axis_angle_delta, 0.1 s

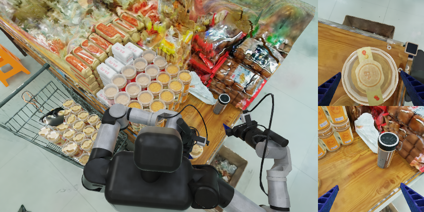R 342 -411 239, 74 32 -59, 39 -92 -1, 103. L 205 -221 128, -16 -54 -83, -96 27 1, 102. Camera -96 -38 1200, 46 3 -89, 8 -100 0

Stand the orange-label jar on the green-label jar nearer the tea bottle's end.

left position: 0.0 1.8 4.0; rotation: -0.63 -0.02 -0.78 3.1; gripper: 10.3
